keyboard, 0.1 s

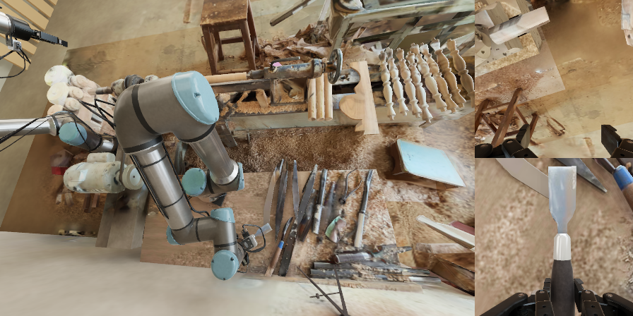R -141 851 -147, 0 100 1, 50 1 -87, 31. L -948 481 765, 16 89 44, -93 -1 36, 88. Camera 900, -18 94 28, 98 18 0

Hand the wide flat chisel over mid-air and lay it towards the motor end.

R> a1 r3 w2 x30
